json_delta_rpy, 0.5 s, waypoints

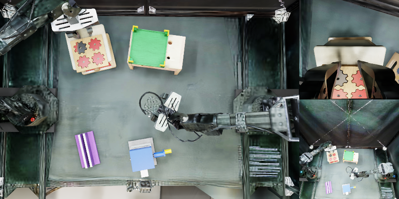R 21 -43 42, 30 43 -85, -89 44 -8, 64. L 282 234 129, -1 0 -100, 25 -97 0, 33. Camera -2 2 884, 6 -2 -100, 0 -100 2

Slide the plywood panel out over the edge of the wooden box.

{"right": {"position": {"x": 0.0, "y": 0.1, "z": 0.1}}, "left": {"position": {"x": -34.6, "y": -10.8, "z": 0.0}, "rotation": {"roll": -0.2, "pitch": 0.0, "yaw": -0.8}, "grip": 0.51}}
